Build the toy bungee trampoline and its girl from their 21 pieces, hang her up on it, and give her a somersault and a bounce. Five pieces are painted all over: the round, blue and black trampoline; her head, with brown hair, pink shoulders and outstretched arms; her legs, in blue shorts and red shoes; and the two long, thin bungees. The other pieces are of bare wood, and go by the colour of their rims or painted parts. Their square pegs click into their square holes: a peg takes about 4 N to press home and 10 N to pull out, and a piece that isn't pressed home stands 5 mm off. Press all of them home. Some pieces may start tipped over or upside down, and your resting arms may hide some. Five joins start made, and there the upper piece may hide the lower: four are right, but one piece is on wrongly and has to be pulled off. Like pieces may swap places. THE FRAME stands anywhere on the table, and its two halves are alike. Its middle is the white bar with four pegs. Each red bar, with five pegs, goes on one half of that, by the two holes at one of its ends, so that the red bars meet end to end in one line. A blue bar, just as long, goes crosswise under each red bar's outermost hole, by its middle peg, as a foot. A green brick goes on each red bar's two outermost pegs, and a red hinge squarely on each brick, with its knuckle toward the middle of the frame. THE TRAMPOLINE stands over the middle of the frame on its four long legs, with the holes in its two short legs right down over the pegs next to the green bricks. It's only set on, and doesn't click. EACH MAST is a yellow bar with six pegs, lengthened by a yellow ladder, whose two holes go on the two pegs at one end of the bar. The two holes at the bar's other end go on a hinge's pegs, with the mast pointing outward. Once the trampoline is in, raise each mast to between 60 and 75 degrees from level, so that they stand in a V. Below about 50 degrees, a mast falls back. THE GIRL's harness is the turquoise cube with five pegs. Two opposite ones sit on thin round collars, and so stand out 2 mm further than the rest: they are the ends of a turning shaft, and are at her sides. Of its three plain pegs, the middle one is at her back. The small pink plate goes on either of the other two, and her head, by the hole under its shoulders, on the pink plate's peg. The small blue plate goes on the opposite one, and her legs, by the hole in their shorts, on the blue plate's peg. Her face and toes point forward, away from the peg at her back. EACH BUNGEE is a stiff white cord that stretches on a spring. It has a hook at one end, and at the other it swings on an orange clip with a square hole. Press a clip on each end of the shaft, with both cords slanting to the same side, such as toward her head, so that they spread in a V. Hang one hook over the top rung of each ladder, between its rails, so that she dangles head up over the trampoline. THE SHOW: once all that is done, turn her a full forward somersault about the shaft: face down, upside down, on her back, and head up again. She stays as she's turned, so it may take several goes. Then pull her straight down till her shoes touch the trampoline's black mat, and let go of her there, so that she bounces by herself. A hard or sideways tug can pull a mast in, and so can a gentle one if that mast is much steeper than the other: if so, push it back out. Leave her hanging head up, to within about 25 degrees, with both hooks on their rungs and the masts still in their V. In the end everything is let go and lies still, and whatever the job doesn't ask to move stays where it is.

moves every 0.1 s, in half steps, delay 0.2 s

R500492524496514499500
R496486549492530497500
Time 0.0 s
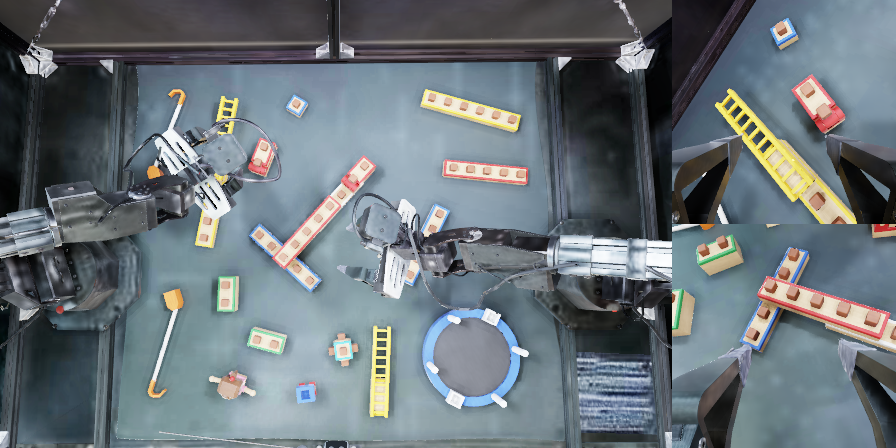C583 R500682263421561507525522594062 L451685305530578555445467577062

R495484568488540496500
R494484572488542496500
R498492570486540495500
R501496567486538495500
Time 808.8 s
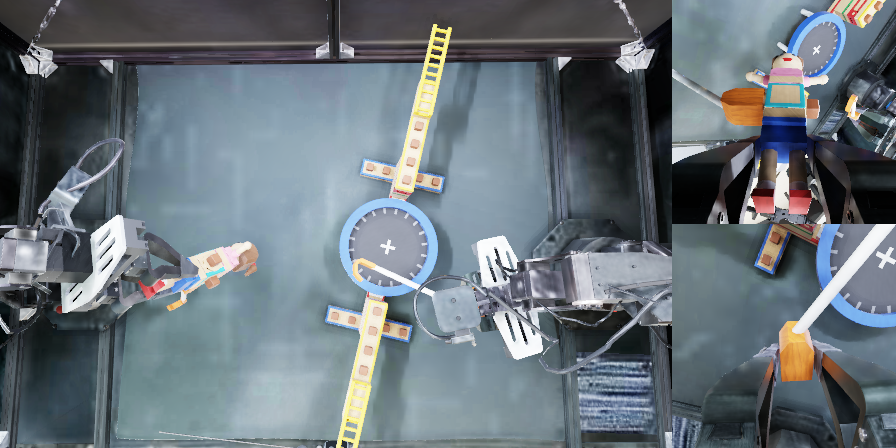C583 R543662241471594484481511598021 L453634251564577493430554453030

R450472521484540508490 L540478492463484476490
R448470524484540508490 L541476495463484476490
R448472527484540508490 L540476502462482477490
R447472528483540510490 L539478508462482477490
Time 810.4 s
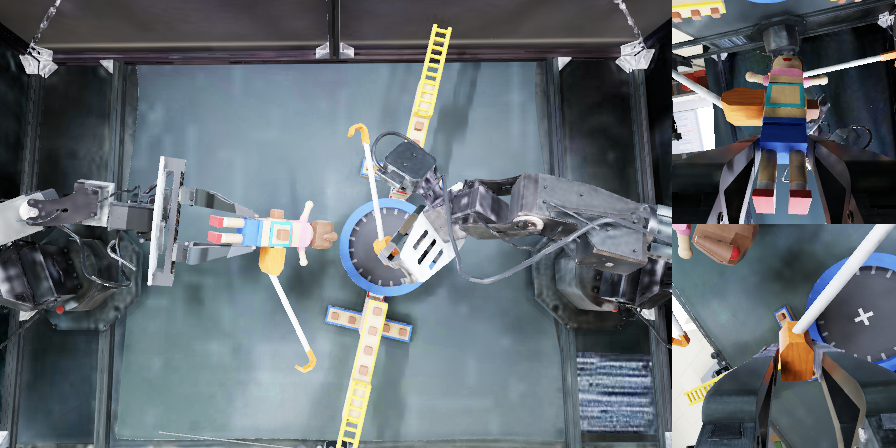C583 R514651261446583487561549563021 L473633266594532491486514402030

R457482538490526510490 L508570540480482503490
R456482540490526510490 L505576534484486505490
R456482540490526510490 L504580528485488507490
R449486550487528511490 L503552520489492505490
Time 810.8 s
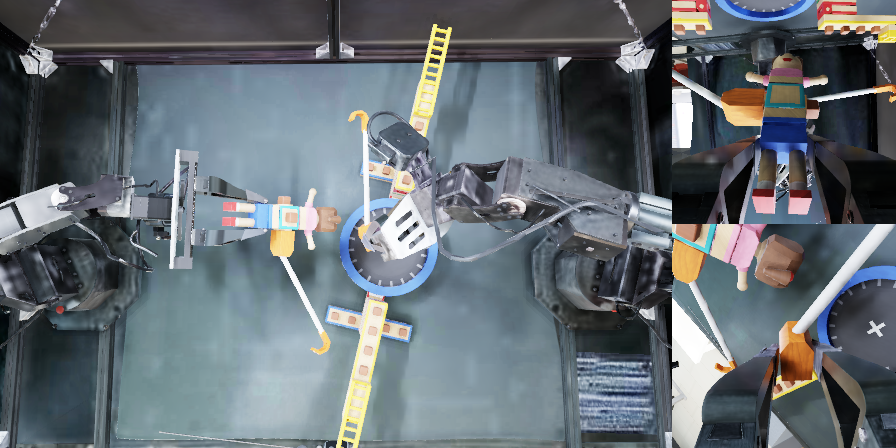C583 R508650266443581489568555549021 L475645272594533496494506400030

R442486559483534513490 L502524511492494501490
R436492565483536513490 L502504504494496498490
R435498566483534513490
R449494550489524512490
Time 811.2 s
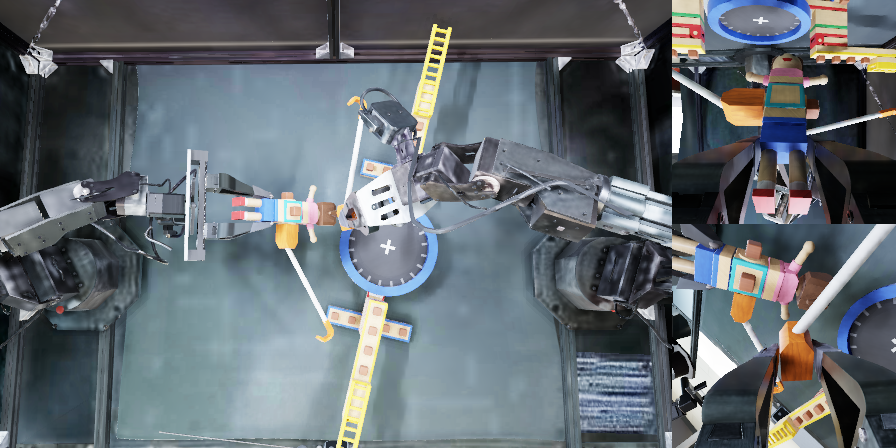C583 R501650273439579492573560533021 L475653275593536498497502400030

R449498547492522511490
R443504548492522511490
R442510549492522511490
R459500537496514509490
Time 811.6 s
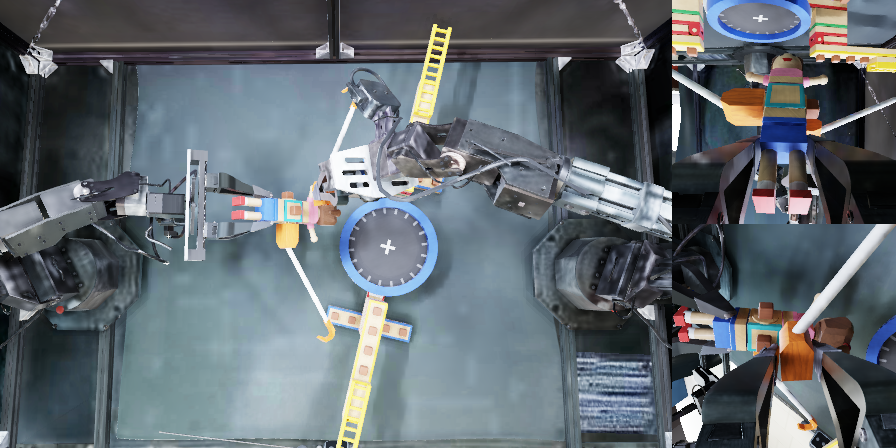C583 R491653282434575496574566512021 L475653275594535498498501400030

R467500525500508507490
R467502518500506507490
R465504517500506507490
R469500515501506508490
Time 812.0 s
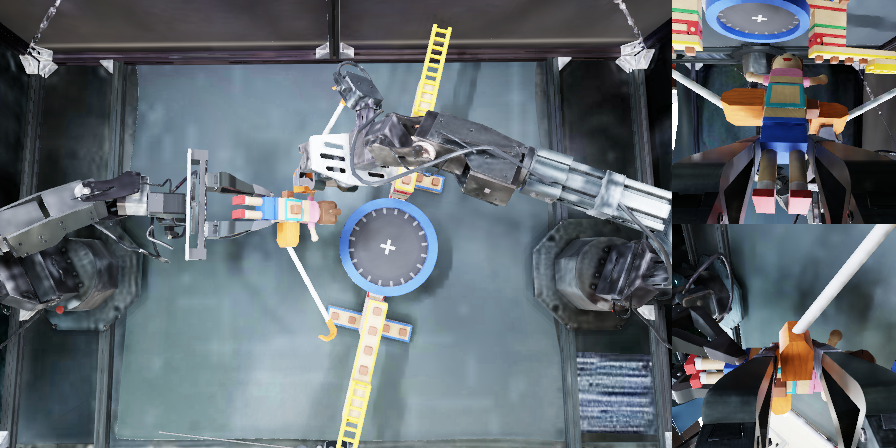C583 R485657287433574498574567503021 L475653275594535499499500400030

R473496510503504507490
R476492510503502507490
R480490508503502507490
R481490506503502507490
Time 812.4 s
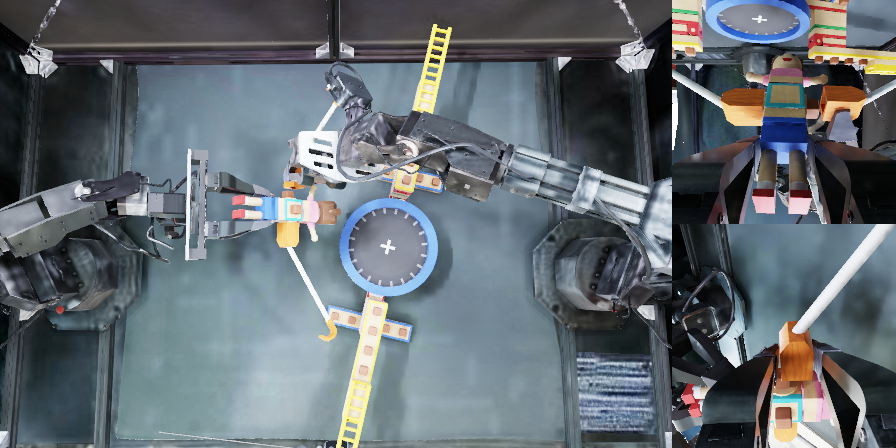C583 R481661290432573499573568500021 L475653275594535499499500400030

R481490506503502507490
R479486505503502507490
R483482503503500507490
R487480501505500506490
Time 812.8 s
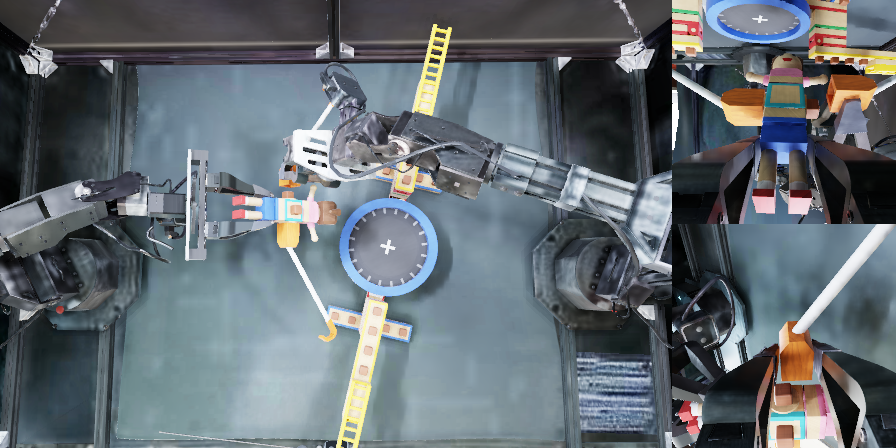C583 R479663291432573499573568498021 L475653275594535499499500400030

R490480500505500506490
R491478499505498506490
R491478499504498505490
R491478499504498505490
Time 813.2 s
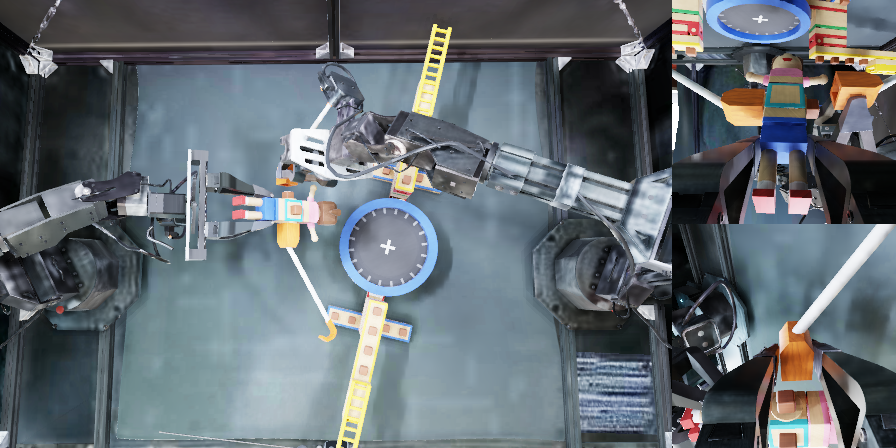C583 R478663291432573500573568498021 L475653275594535499499500400030

R493480500504498505490
R494480498504498505490
R493480500504498505490
R493480500504498505490
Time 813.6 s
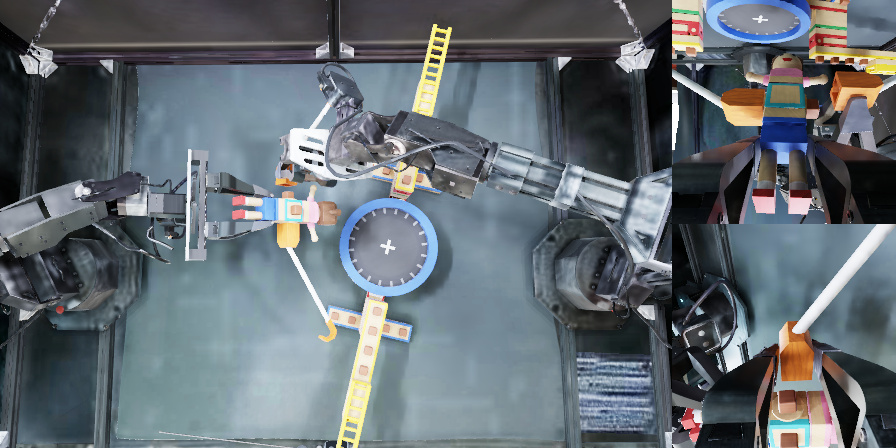C583 R478663291432573500573568497021 L475653275594535499499500400030

R493480500504498505490
R493478500505498506490
R493478500505498506490
R494478501505498506490
R494480501505498506490
R494480501504500505490
R494480501504500505490
R494482501504500505490
R494482501504498505490
R496480499504498505490
R494480501505500504490
R494480501505500504490
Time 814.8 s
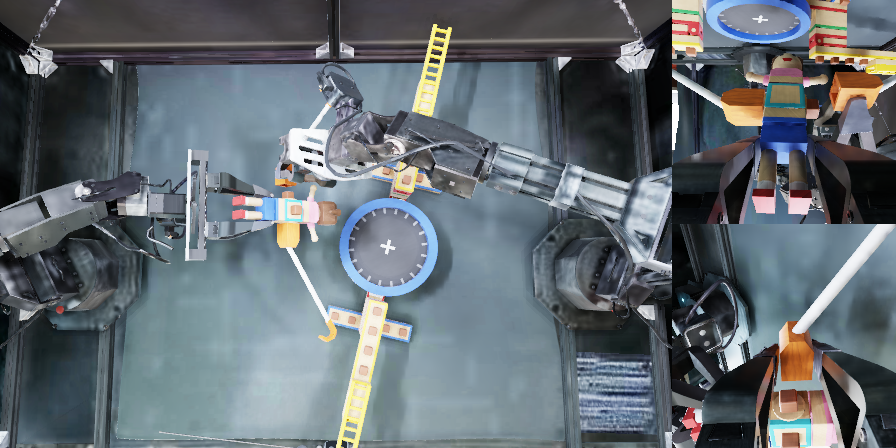C583 R478663291431573499573569497021 L475653275594535499499500400030

R494480498504498505490
R494480498505498506490
R494478498505498506490
R494480498505498506490
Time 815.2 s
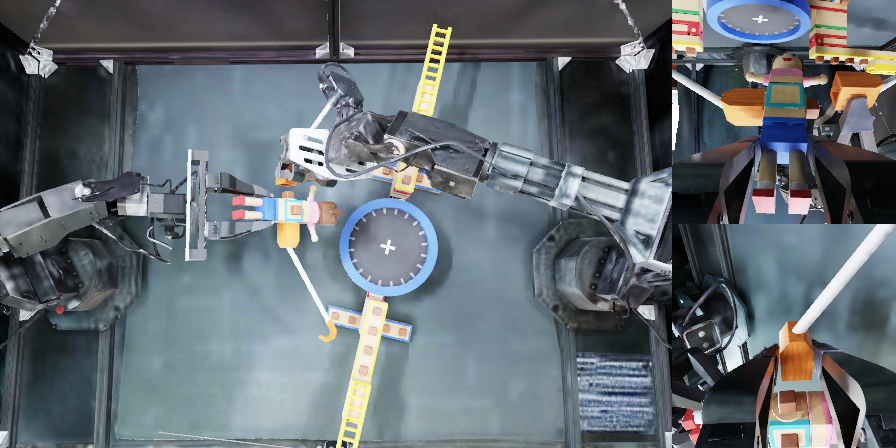C583 R478663291432573500573568497021 L475653275594535499499500400030

R492478497504498505490
R494478498506498505490
R495478496506498505490
R494478495504498505490
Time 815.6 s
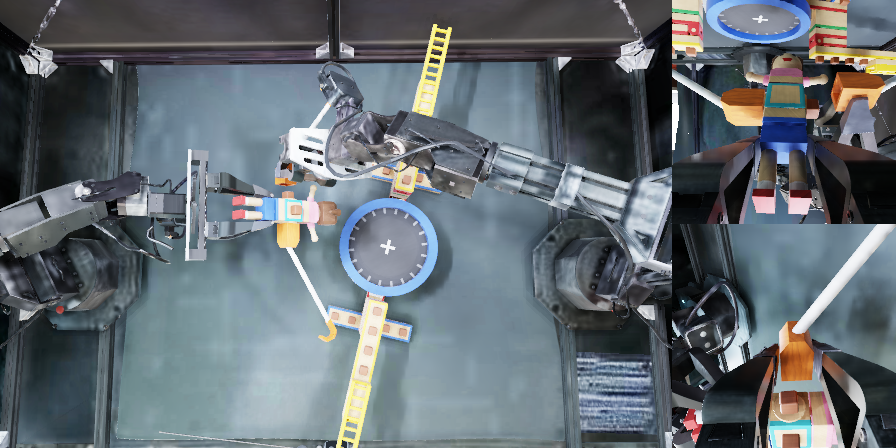C583 R478663291432573500573568497021 L475653275594535499499500400030

R494478495503498507490
R492478497504498505490
R494478498504498505490
R494478498505498506490
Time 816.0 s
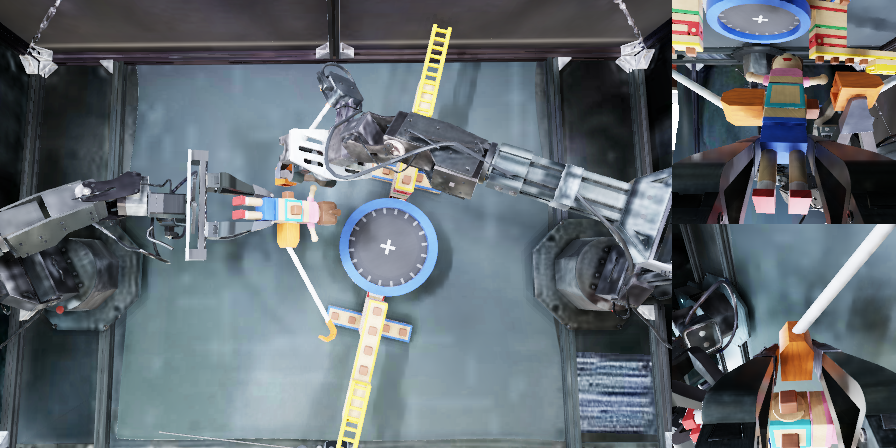C583 R478663291432573500573568497021 L475653275594535499499500400030

R494478498505498506490
R494478498505498506490
R494478498504498505490
R494478498504498505490
R494478498504498505490
R494478498505498506490
R494478498505498506490
R494478498505498506490
R494480498504498505490
R494480498504498505490
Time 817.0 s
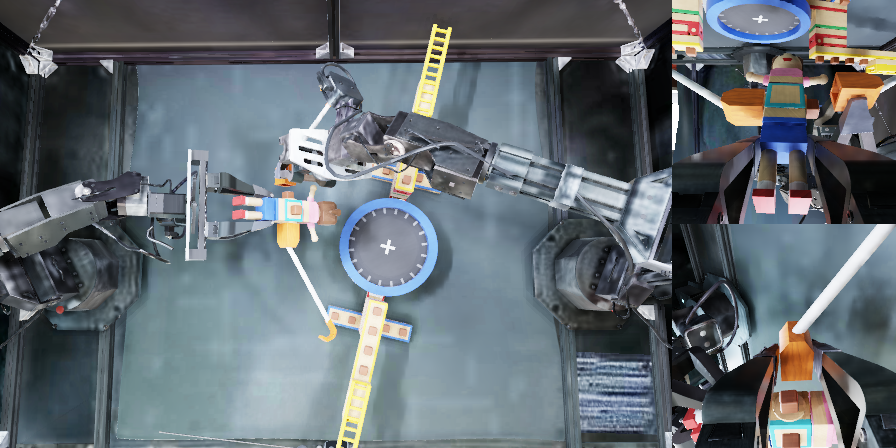C583 R478663291431573500573569497021 L475653275594535499499500400030

R494478498505498506490
R494478498505498506490
R496480499505498504490
R497480498505498504490
R495478496504498505490
R494478498504498505490
R494478498504498505490
R494478498505498506490
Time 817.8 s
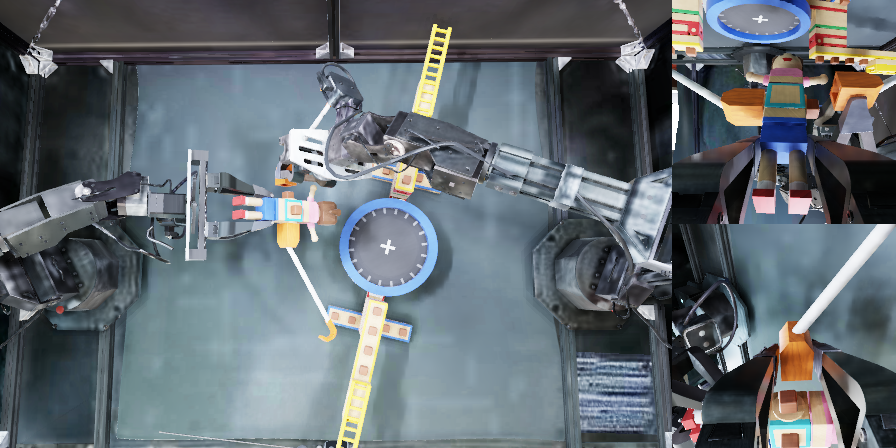C583 R478663291432573500573568497021 L475653275594535499499500400030

R491468499507498507490
R488460499509496511490
R488460499507496510490
R490462497507498510490
R492466497507498507490
R493466500507498507490
R492466497506498509490
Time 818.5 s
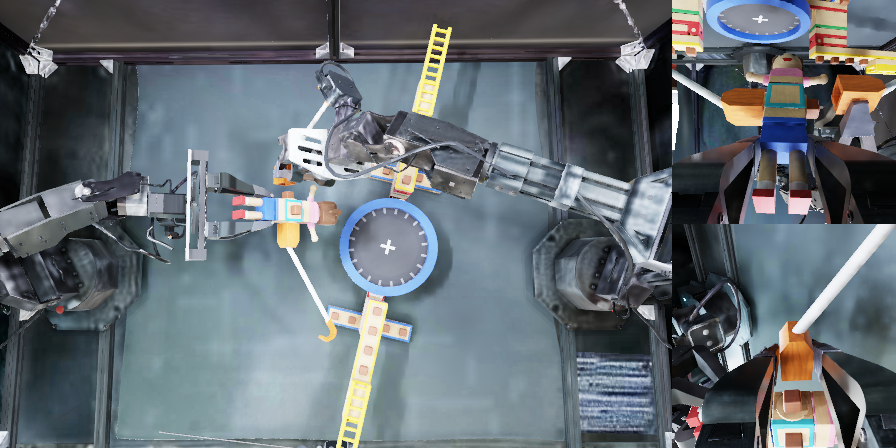C583 R477663291431572500572569499021 L475653275594535499499500400030

R492466497504498508490
R492468497504498508490
R492468497505498506490
R494468498505498506490
R494470498505498506490
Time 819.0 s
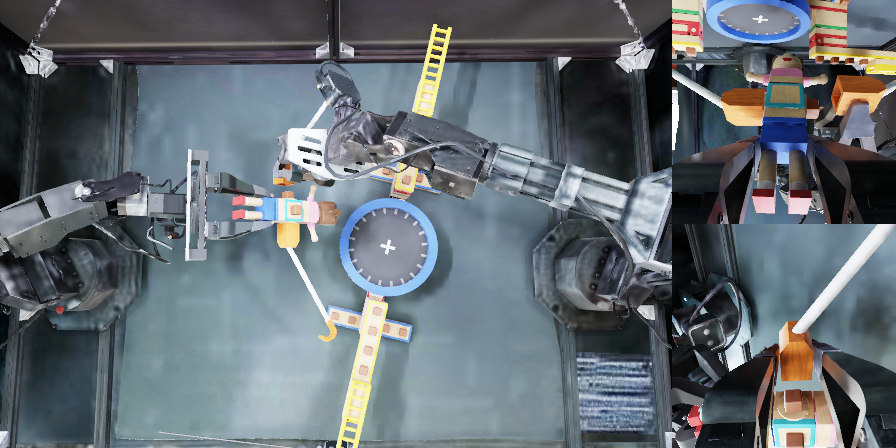C583 R477662291431572500572569499021 L475653275594535499499500400030

R492470497504498508490
R492470497504498508490
R494470498506498509490
R494470498507498507490
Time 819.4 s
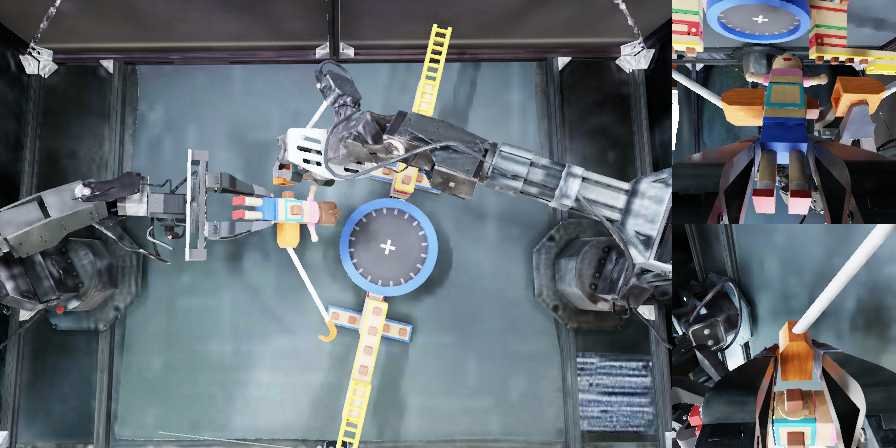C583 R477662291431572500572569499021 L475653275594535499499500400030

R494472498505498506490
R495472496505498506490
R495472496505498506490
R495472496505498506490
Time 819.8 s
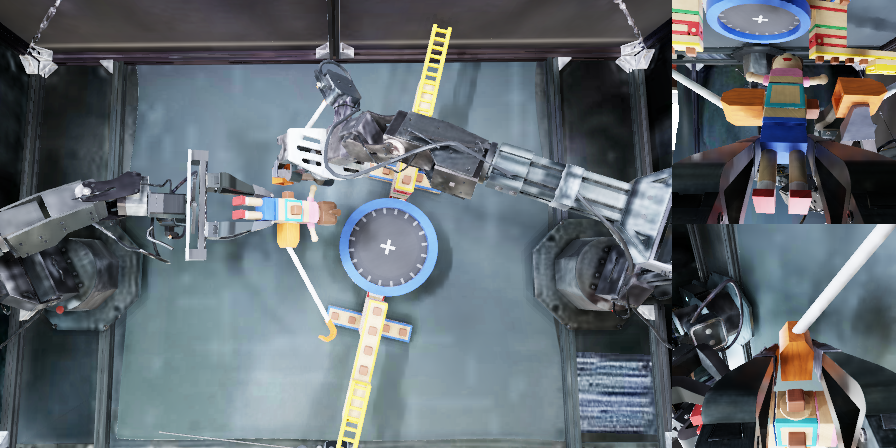C583 R477662291430572500572570499021 L475653275594535499499500400030

R495472496505498506490
R495472496505498506490
R495470496504498508490
R495470496504498508490
R495472496505500506490
R497472498505500506490
R497472498505498506490
R495470496505498506490
R495472496505498506490
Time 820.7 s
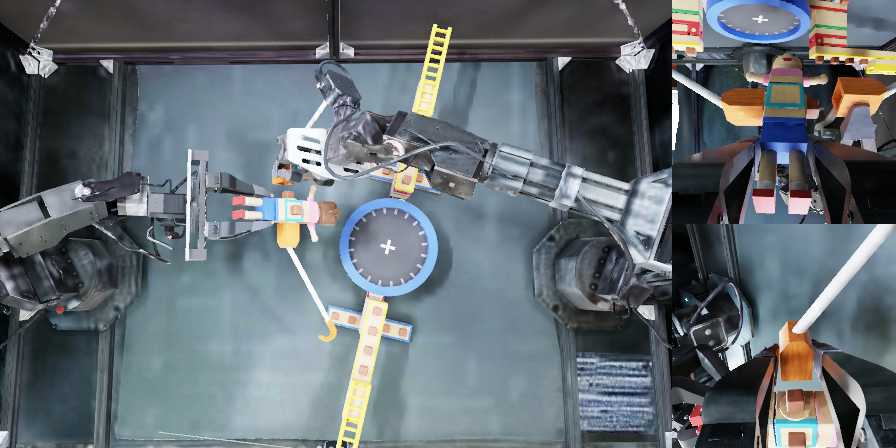C583 R477662291430572501572570499021 L475653275594535499499500400030

R501468488505498506490
R503466482505496506490
R503466482505496506490
R502468484505498506490
R502470484505498506490
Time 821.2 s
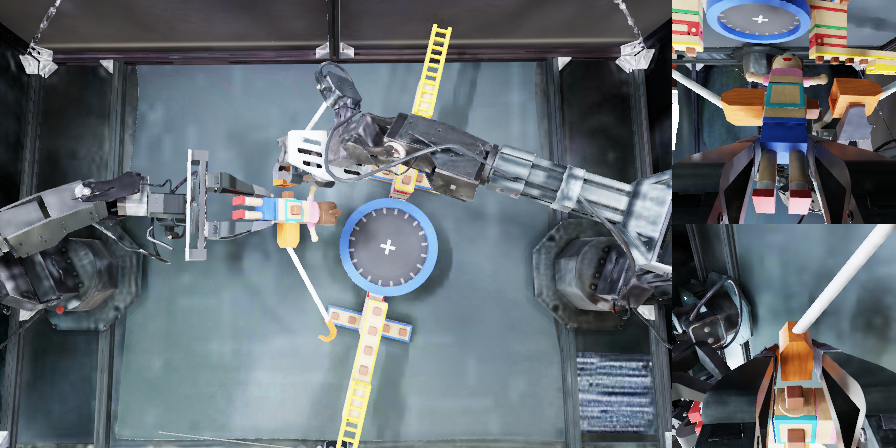C583 R477662291431572501572569500021 L475653275594535499499500400030

R500470483505498506490
R499470484504498508490
R498470486504500508490
R499468487504500508490
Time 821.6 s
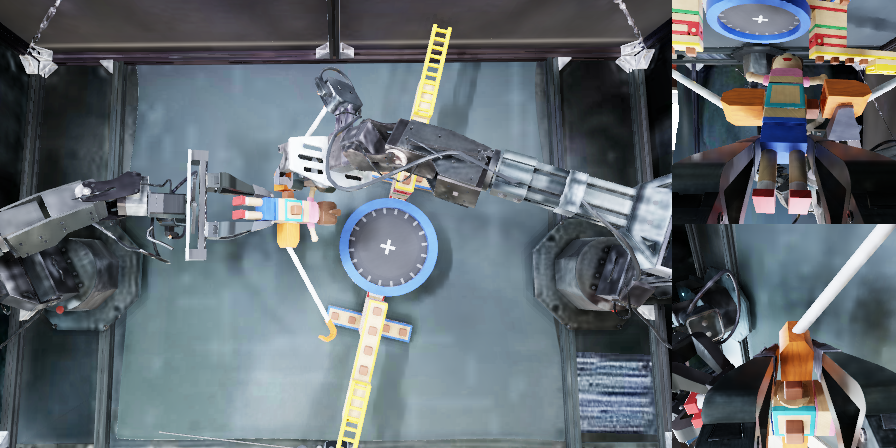C583 R478662288431572500572569501021 L475653275594535499499500400030

R499470487503498507490 L498502503
R498470486503496507490 L499500504500498500490
R497470483504496505490 L499500504
R497470483504496505490 L500500507
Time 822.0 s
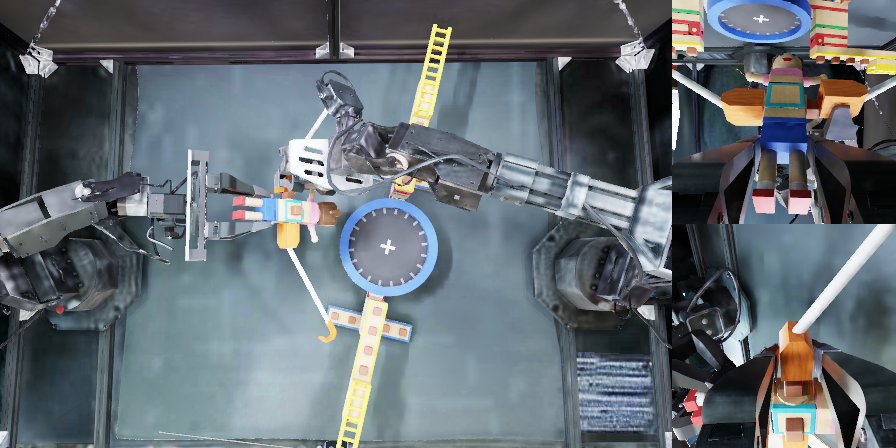C583 R478662288431572501572569500021 L475653275594535498498500400030

R496470485504496508490 L498498506
R495468484504496508490 L498500506
R496468485504496508490 L498500506
R496468485504496508490 L498500506
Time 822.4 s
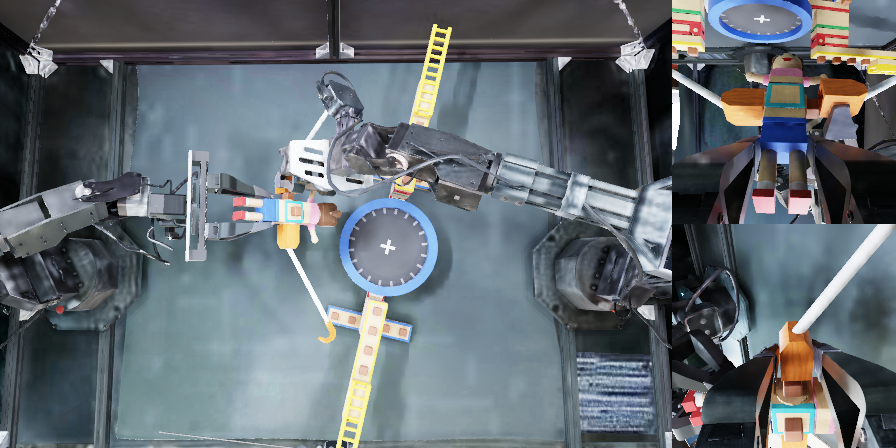C583 R478662287431572500572569500021 L475653275594535498498500400030

R496468485504496508490 L498500506
R496468485504496508490 L498500506
R496468485504496508490 L498500506
R496468485504496508490 L498500506
R495474486504498505490 L498500506
R497478488504498505490 L498500506
R497480488502498504490 L499500509
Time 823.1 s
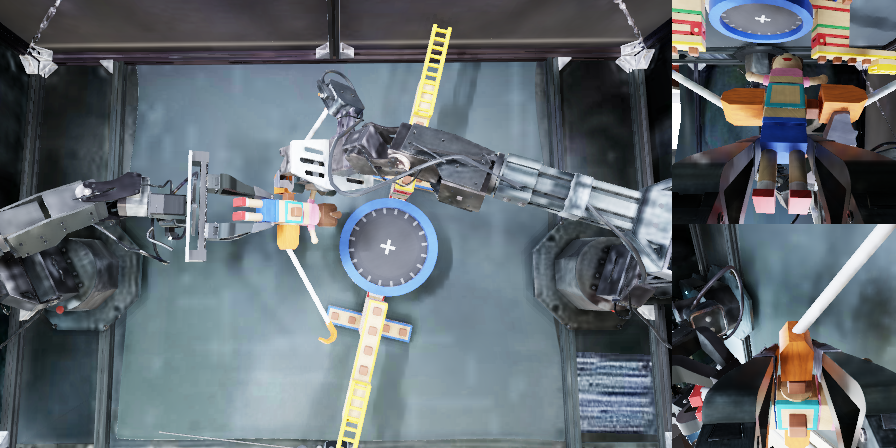C583 R478661287430572501572570500021 L475653274594535498498500400030

R495480486502496504490 L499500509
R497482488 L498500506
R496480485502496504490 L498500506
R495480486502496504490 L499500509
R497482488 L499500509
R495480486502496504490 L499500509
R495480486 L497500508
R495480486502496504490 L497500508
R495478486504496505490 L498500506
R495478486504496505490 L499500509
R497480488502498504490 L497500508
R497480488502498504490 L499500509
R497480488502496504490 L499500509
R497480488502496504490 L499500509
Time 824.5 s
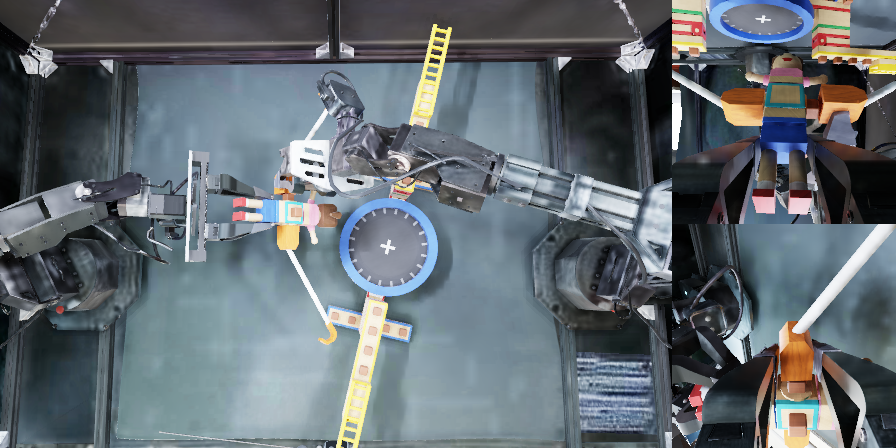C583 R478661287430572501572570500021 L475653274594535498497500400030

R494478488504496505490 L497502510500496503490
R491476489508496503490 L496502512
R493474485506496505490 L497500515502494501490
R495474476504494505490 L497498515500494500490
R496472475501496506490 L498498513
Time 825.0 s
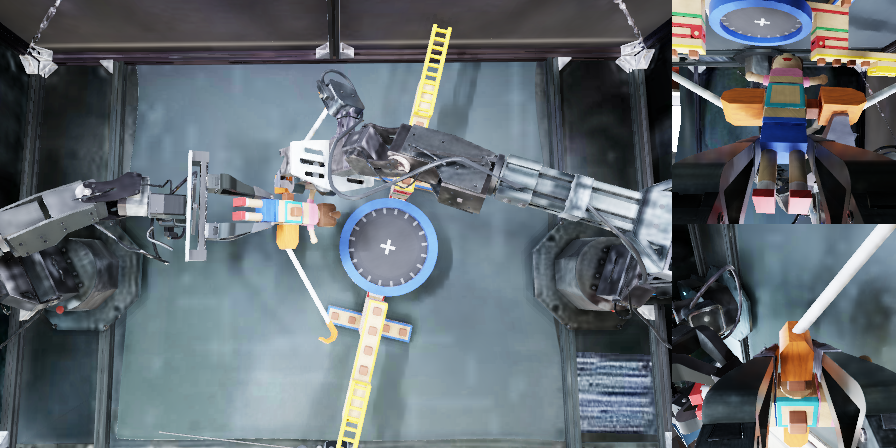C583 R478661287431572502572569501021 L475654275593536498498500400030

R497470473500496507490 L499498512
R494470474501496506490 L499498512
R494472474501496506490 L499496512
R494478474502494504490 L500496510498496499490
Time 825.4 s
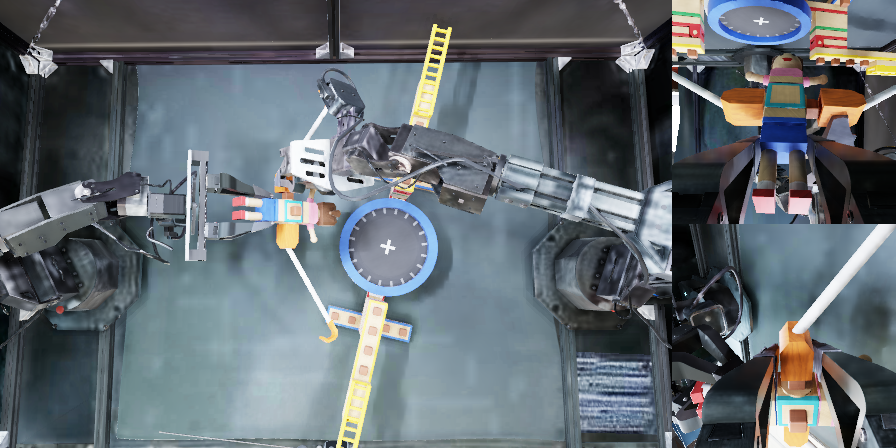C583 R478660288430572502572570502021 L475653275593536498498500400030

R493480475502494504490 L499494512
R493482475500494503490 L499496512
R495486476502494504490 L499498512
R495484476502494504490 L498500513
R496482478502494504490 L498502513
R498478476501494506490 L496502512502496501490
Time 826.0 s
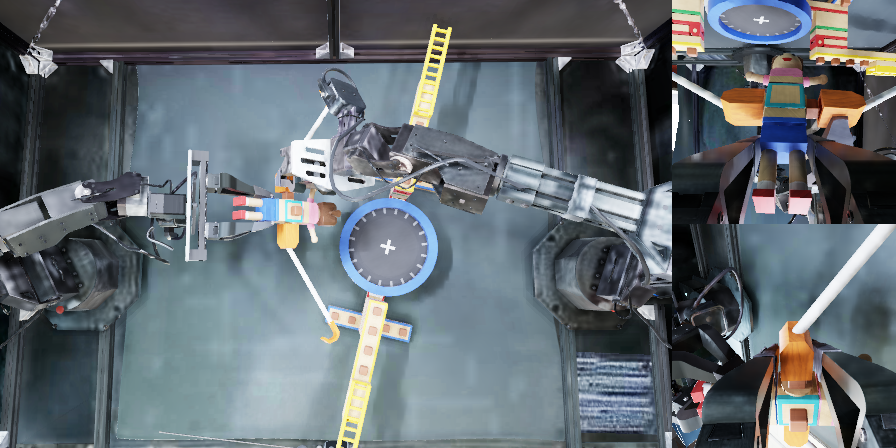C583 R478660288430572503572570502021 L475653275593536498499499400030

R499476474499496504490 L496502512
R496476475499496504490 L496502512
R493474475499496504490 L497500510
R493476475499496504490 L499498512
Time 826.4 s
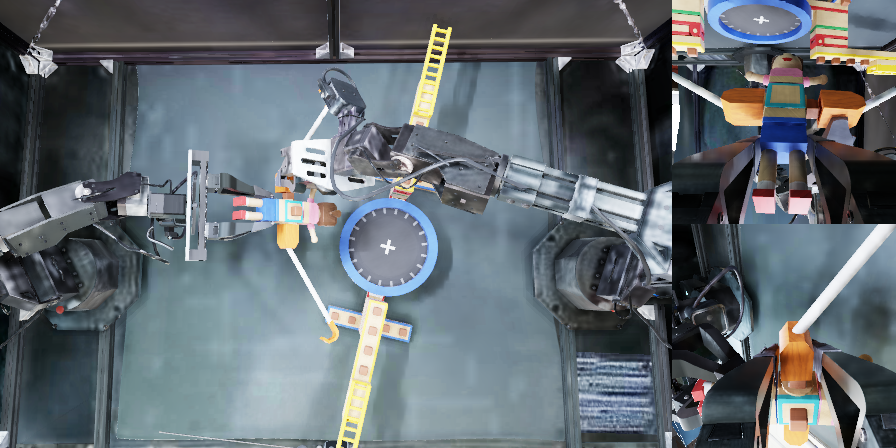C583 R478659288430571502572570502021 L475653275593536498498500400030

R489478477501496506490 L500496510500496497490
R489480477502494504490 L499496509
R488486479502494504490 L497494510
R489488477502496504490 L497498510
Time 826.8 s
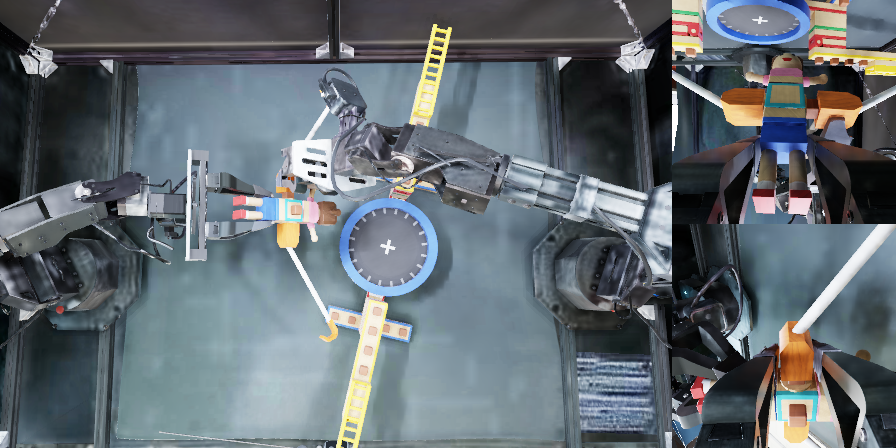C583 R479659287431572502572569502021 L475653275593536499499500400030

R491490479502496504490 L497502510
R495488476499496504490 L496502509502496501490
R496484475498496506490 L497504508
R495484476 L498502503502498501490
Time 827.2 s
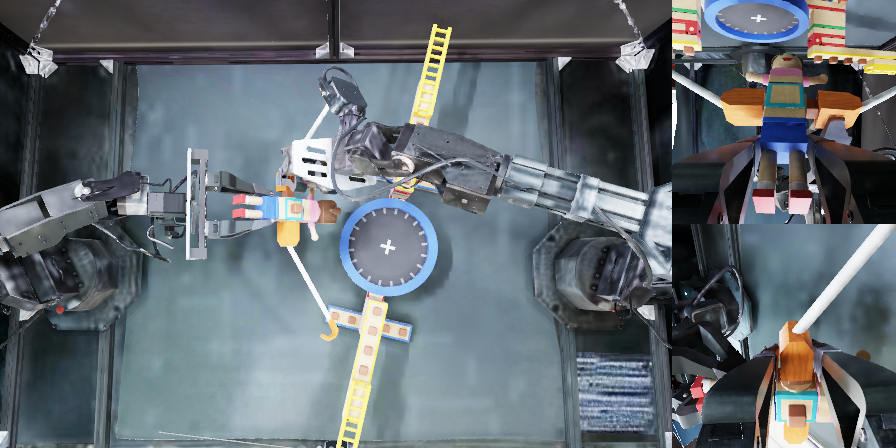C583 R479659288430572503572570503021 L475653276594535499499500400030

R494482478502498504490 L498500499500500500490
R494482478
R494484478
R494482478502496504490
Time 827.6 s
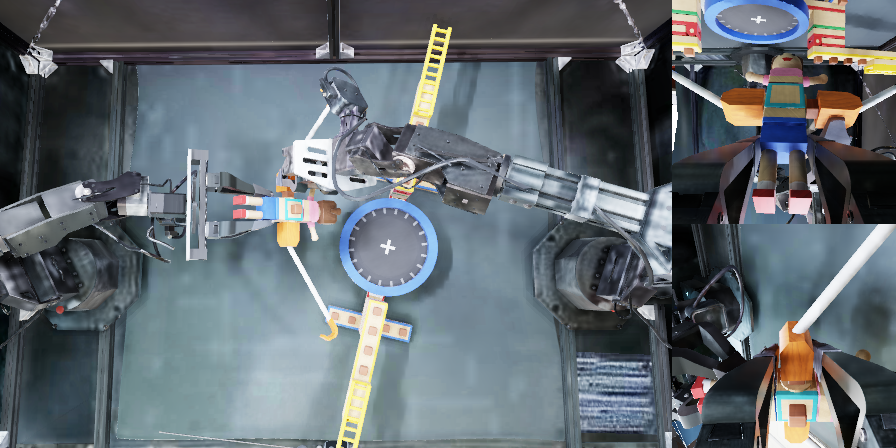C583 R479659288430571503572570502021 L475653275593536499499501400030

R494482478502496504490
R494482478502496504490
R494484478502496504490
R492484477500494503490
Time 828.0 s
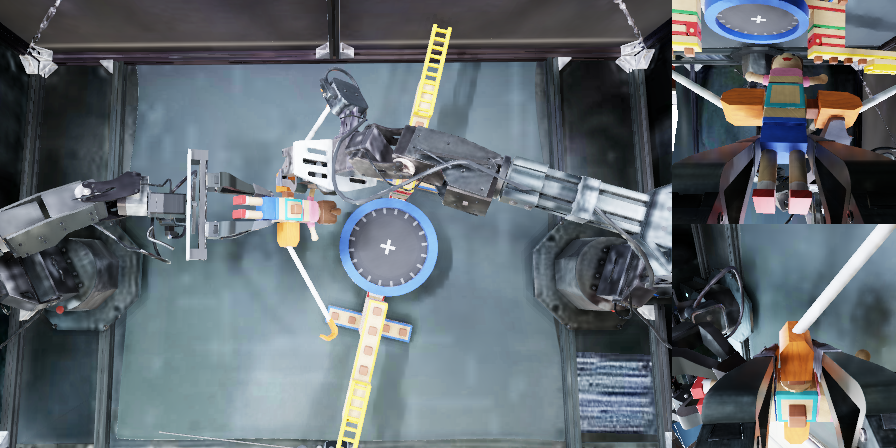C583 R479659288430572504572570502021 L475653275593535499499501400030

R494484478500496503490
R492484480499496504490
R492482480501496506490
R493482485502496504490
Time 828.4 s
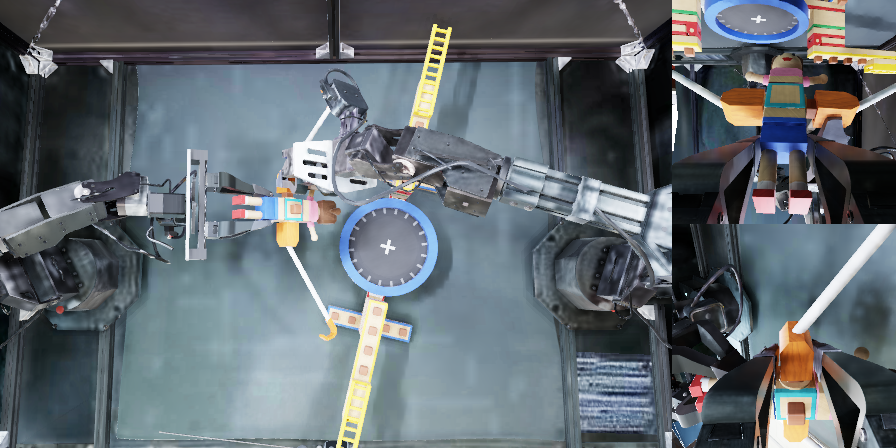C583 R479659287430572503572570502021 L475653275594535499499501400030

R493484485
R493482485502496504490
R494482488501494506490 L501500498
R494480491501494506490
R493484490499496504490
R491486489 L502500501
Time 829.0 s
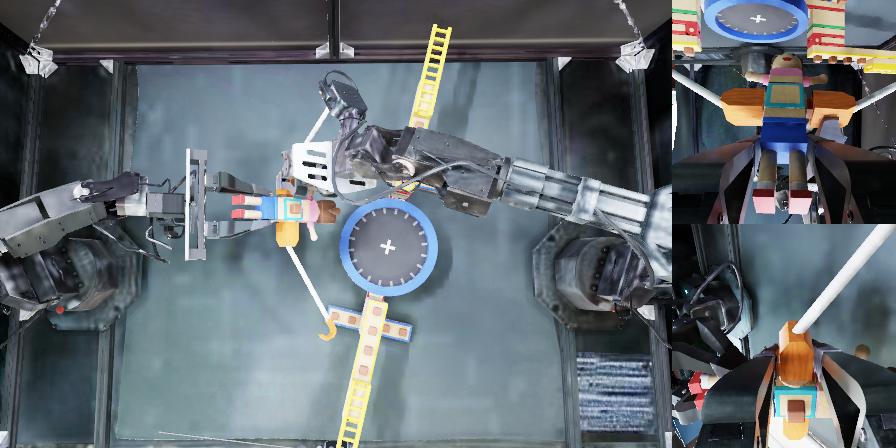C583 R479659287430571502571570503021 L475653275594535500499501400030

R489488487499496504490
R488490486499496504490 L500502503
R485486489501496506490
R485486489 L500504503
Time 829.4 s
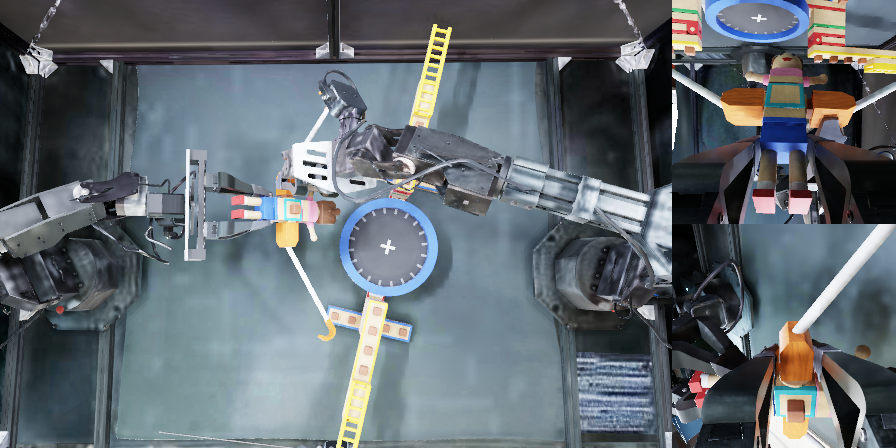C583 R479659286430571501571570503021 L475653275594535499499500400030

R487484491
R488482489
R491484489 L502500501
R494486488
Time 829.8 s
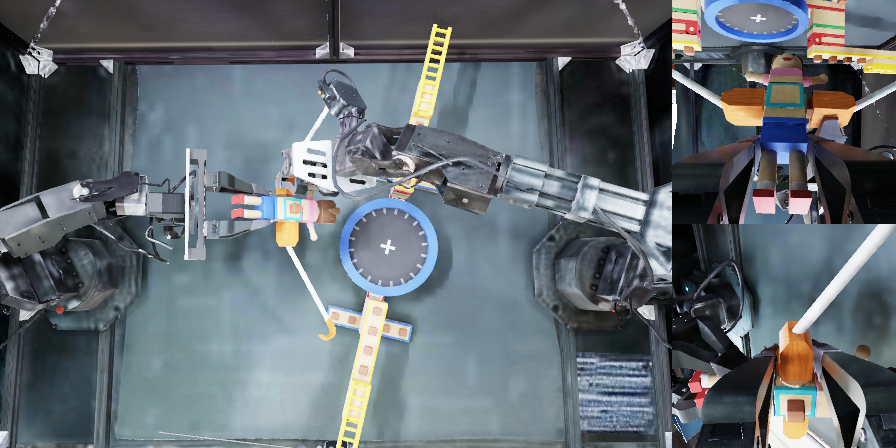C583 R479659287430571501571570503021 L475653275594535499499500400030

R494486488
R497490488 L502500501
R494490488
R492488487
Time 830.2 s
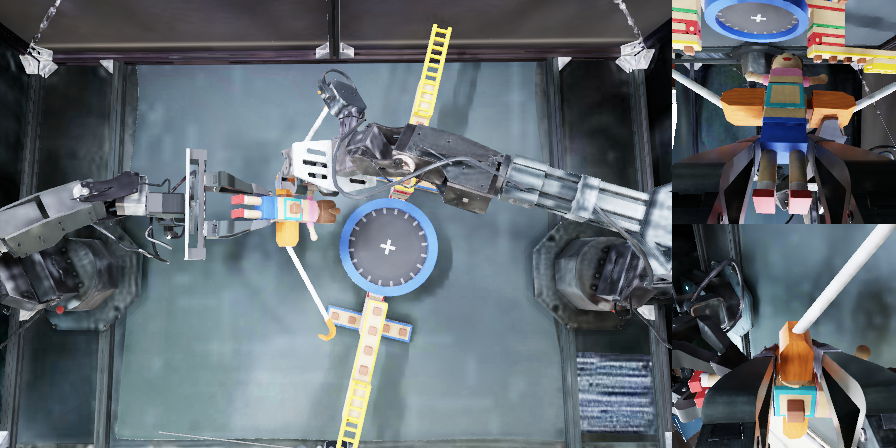C583 R479659287430571501571570503021 L475653275594535499499500400030

R488486486
R485486487 L500498500
R484484488
R484480488 L500500500
R487480488
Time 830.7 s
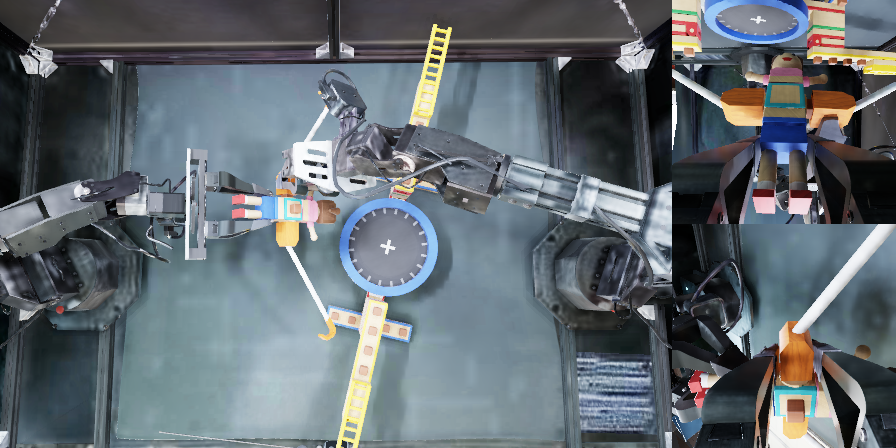C583 R479659287430571501571570503021 L475653276593536499499500400030

R489476487
R492478487 L500498500
R495482486
R498484486
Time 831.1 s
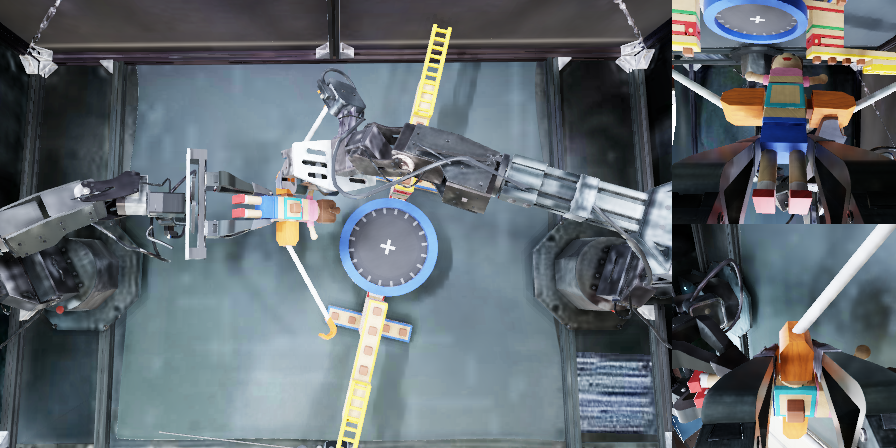C583 R479659287430571501571570504021 L475653276594535500499500400030

R499488487 L500496500
R495488486
R492490487 L500496500
R489488487
R485486487 L500498500
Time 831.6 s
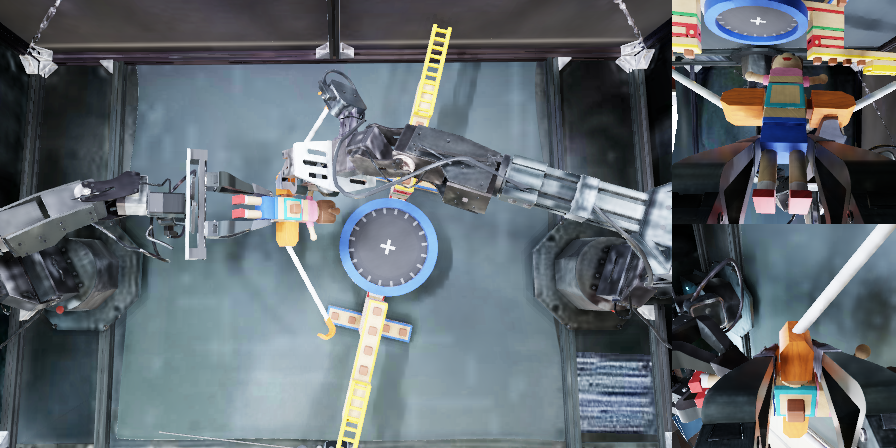C583 R479659287429571501571571503021 L475653276593536499499501400030

R482482487
R482478487 L500500500
R489480482 L501498498
R494482478 L501498496
R492484477 L501498496
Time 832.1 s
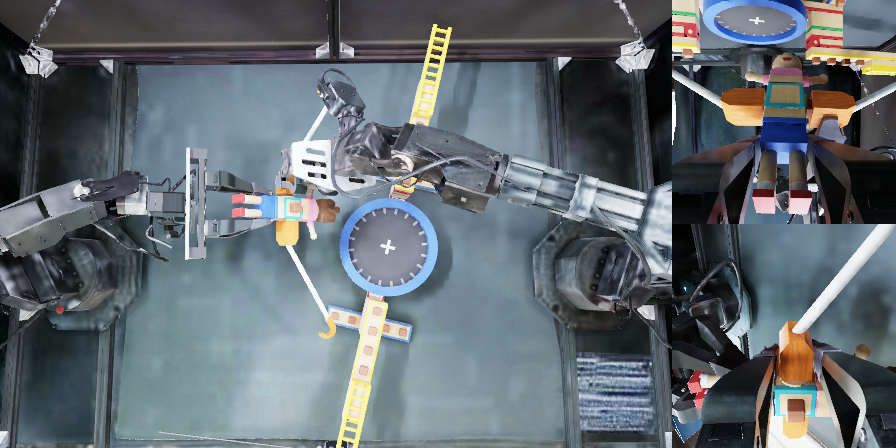C583 R479659287430572501571570504021 L475653276593536500500501400030

R492482477 L501498496
R494484478 L502498494
R494484478 L502498494
R494482478 L502498494
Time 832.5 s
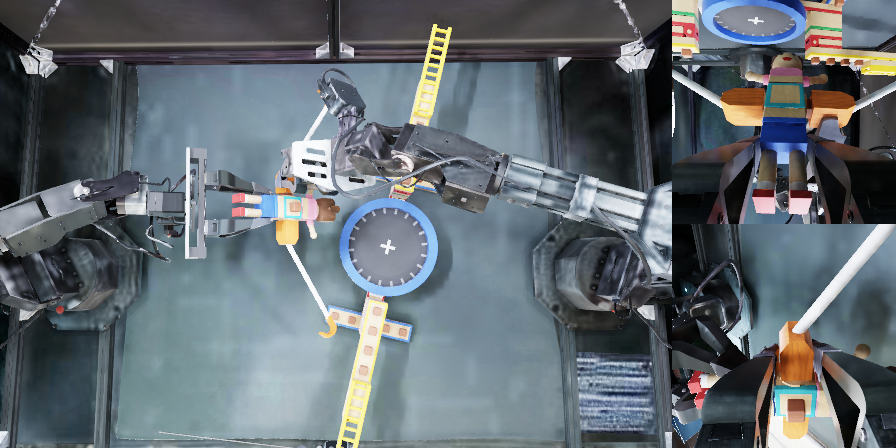C583 R478659287430571501571570504021 L475653276593536500500501400030

R492482480 L501498496
R492482480 L501498496
R492482477 L501498496
R492482477 L501498496
R492482480 L501498496
R492482480 L501500496
R492482477 L501500496
R495480494498498503490 L502500494
R497478510495500504490 L501500491498504499490
R497478518 L501498491
R493488517 L501502496
R487494511 L500502497
R487494511 L499502494
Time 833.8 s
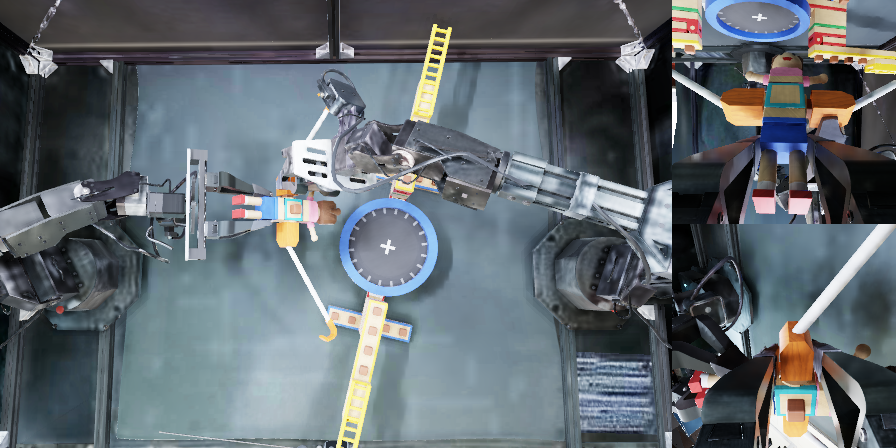C583 R479659286430572498572570502021 L475653275594535499499499400030

R490492507 L499502494
R489490505 L500500493
R490490500 L501500491
R490490497 L501500491
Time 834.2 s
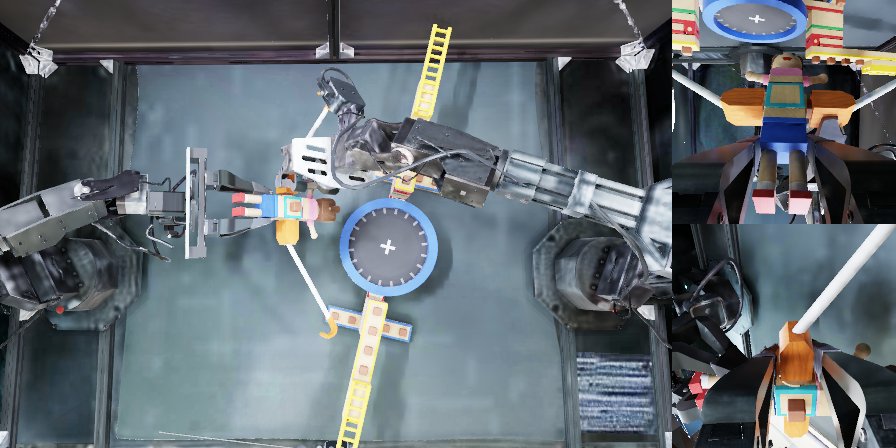C583 R479659287430571499571570501021 L475653276594535500500500400030

R491490496 L501500491
R490490490 L501500491
R491490489 L501500491
R492490484 L503500490
R491490481 L501500491
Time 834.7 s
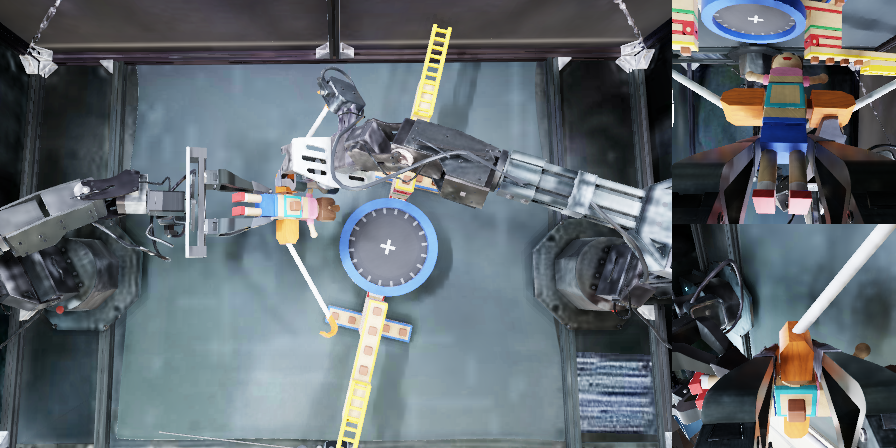C583 R478660287430571499571570501021 L475653276594535500500500400030

R490488480 L501498491
R491488479499496504490 L502498494502502501490
R490488476 L501498496
R489486477 L501496496
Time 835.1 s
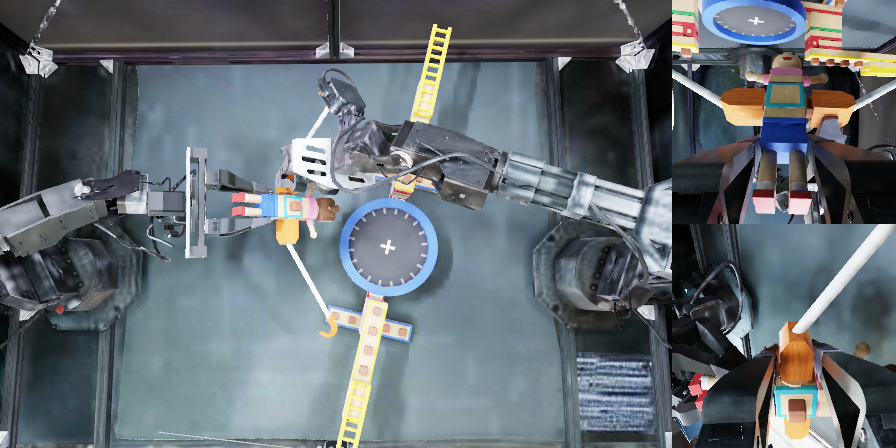C583 R478660287430571500571570501021 L475654276593536500500500400030

R490486480 L502496497
R490486480 L501496498
R491486481 L501496498
R491486481 L502496497
